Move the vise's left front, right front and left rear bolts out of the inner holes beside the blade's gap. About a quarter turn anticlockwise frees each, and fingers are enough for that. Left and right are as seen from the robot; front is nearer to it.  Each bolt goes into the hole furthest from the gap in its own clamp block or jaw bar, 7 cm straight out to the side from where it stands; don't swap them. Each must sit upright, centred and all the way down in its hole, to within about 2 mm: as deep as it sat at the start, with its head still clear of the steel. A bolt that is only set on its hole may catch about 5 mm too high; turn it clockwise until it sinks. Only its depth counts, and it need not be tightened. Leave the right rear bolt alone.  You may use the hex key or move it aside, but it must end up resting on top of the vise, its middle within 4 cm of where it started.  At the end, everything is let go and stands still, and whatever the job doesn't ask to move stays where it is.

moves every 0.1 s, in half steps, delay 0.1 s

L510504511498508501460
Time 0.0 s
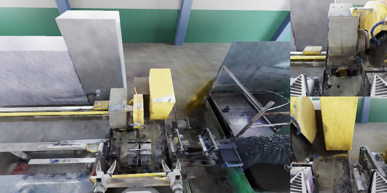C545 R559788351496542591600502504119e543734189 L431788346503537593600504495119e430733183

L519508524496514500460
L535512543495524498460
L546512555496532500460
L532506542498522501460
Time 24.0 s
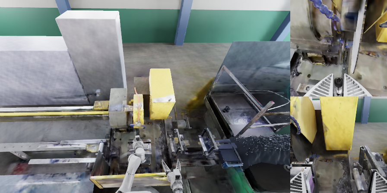C545 R559788351496542591600502504119e543734189 L486821413491565575599502511016e451779280

hold
L486502498
L470500499500504500500
L447498498500506500500
L437500496500508500500
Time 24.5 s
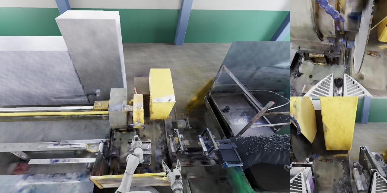C545 R559788351496542591600502504119e543734189 L480821413492565575600502509016e448780280

L458500497
L464502496500504500500
L465502498499506498500
L468502498
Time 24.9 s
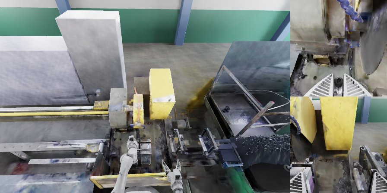C545 R559788351496542591600502504119e543734189 L471821412494565576600502506016e441781278

L486502498
L494504496502504499500
L496508497
L498512501
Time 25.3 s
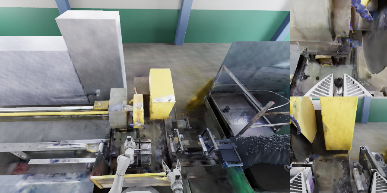C545 R559788351496542591600502504119e543734189 L468823412495565576600503504016e437781277

L503514501
L504518500
L504514500
L502512499
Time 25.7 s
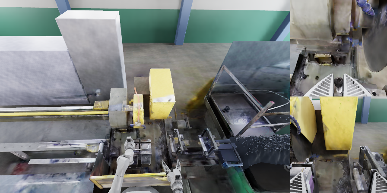C545 R559788351496542591600502504119e543734189 L468825412496565576600502503016e436781276

L502510499499502498500
L502512499500504500500
L502510499
L504508500500514500500
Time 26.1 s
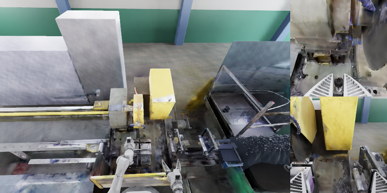C545 R559788351496542591600502504119e543734189 L468827412497565576600502502016e432781276

L504508500499524498500
L502506499499532498500
L504506498500536500500
L503504496501538502500
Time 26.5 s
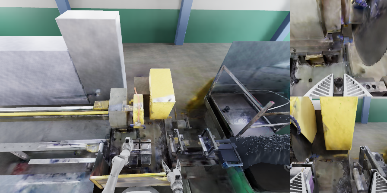C545 R559788351496542591600502504119e543734189 L469828412512565575598502482016e421779276

L501504497498538501500
L501502497498536501500
L499502498500532500500
L499502498500520500514
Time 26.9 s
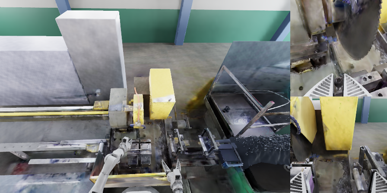C545 R559788351496542591600502504119e543734189 L469829410530565570591502459016e405773279

L497500499500512500511
L503498501500506500507e479484508
L504496503
L502496504
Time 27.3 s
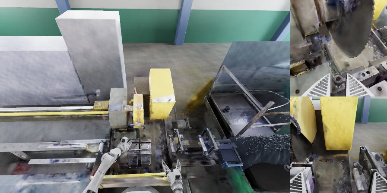C545 R559788351496542591600502504119e543734189 L469829410534566568589502454025e399769280

L501496502
L503496501
hold
L503484501502506499500
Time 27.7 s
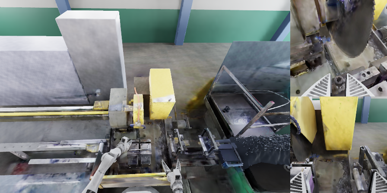C545 R559788351496542591600502504119e543734189 L469829410534566568589502454025e398768281

L503472501502512499500
L504458503500522500500
L503454501500530500500
L514468497501536502500
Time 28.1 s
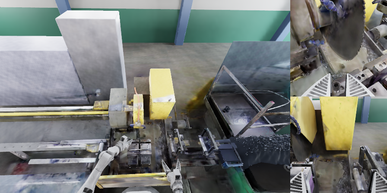C545 R559788351496542591600502504119e543734189 L470823409544565562581501441025e393762284

L529482494501538502500
L544488493503536501500
L551488494504534503500
L539490498504524503500
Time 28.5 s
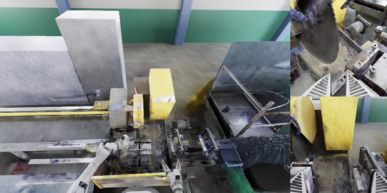C545 R559788351496542591600502504119e543734189 L480822404559566547562500422025e388753292

L540488500503524501500
L558494491503530501500
L546490497503524501500
L547488499504526500500
